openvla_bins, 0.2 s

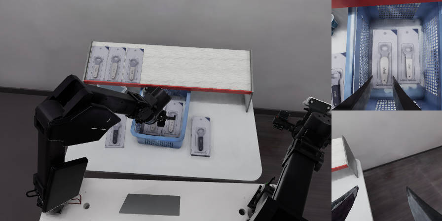R 426 35 867, 38 -34 86, 89 39 -24, 88. L -49 29 1029, 7 10 99, 99 12 -8, 35. Camera 943, 1 -55 -83

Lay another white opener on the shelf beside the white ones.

128 128 128 128 128 128 255 128 128 129 128 128 128 104
